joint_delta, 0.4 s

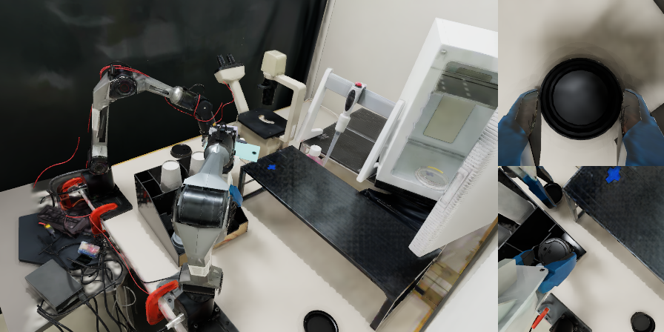R joints 43 72 -59 -2 59 143, 222 -82 131, 32 25 -92, 61 -79 0, 95. L joints -19 104 -71 -13 45 168, 371 118 17, 23 -19 -95, -67 -74 -2, 92. Camera -299 -654 847, 59 54 -60, 74 -67 12

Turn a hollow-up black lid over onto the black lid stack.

R470438494535500488501 L515453504473503477495
